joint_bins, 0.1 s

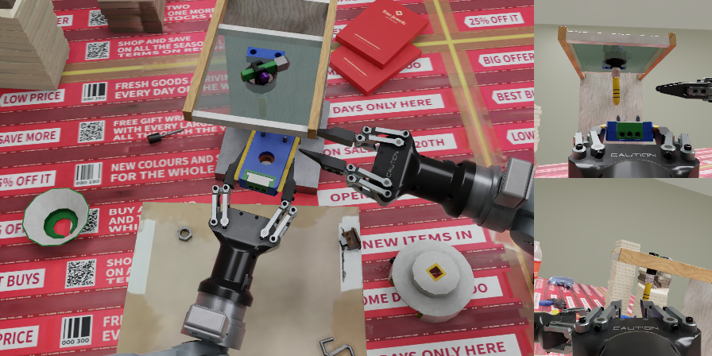R joints 34 22 -87 103 71 33 -23, 519 -73 252, 43 90 3, 87 -43 24, 27. L joints 0 -50 72 -113 -39 -25 -64, 536 -23 198, 89 -39 25, -39 -92 -1, 65. Camera 126 24 840, 51 -6 -86, -11 -99 0

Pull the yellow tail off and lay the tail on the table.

117 138 132 112 156 140 103 65 127 123 125 133 126 130 126 125
